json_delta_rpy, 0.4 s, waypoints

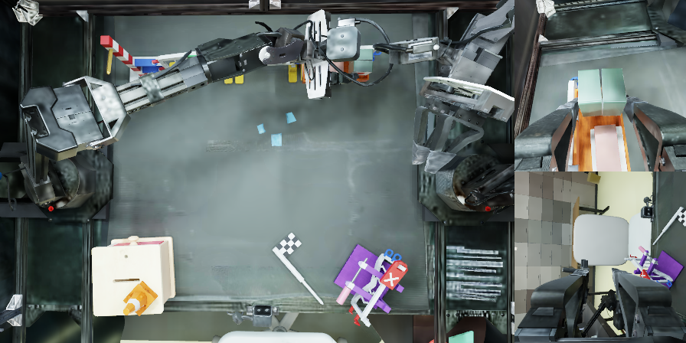R 34 -227 374, -86 41 -30, 34 3 -94, 26. L 238 -180 171, 7 -85 -53, -100 -2 -10, 41. Camera 8 -8 853, 2 3 -100, 0 -100 -3

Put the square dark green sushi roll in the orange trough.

{"right": {"position": {"x": -0.1, "y": -0.1, "z": -0.1}, "rotation": {"roll": -0.1, "pitch": 0.0, "yaw": 0.0}}, "left": {"position": {"x": -0.1, "y": -1.7, "z": 15.6}, "rotation": {"roll": -1.5, "pitch": -1.4, "yaw": 0.4}, "grip": 0.00}}
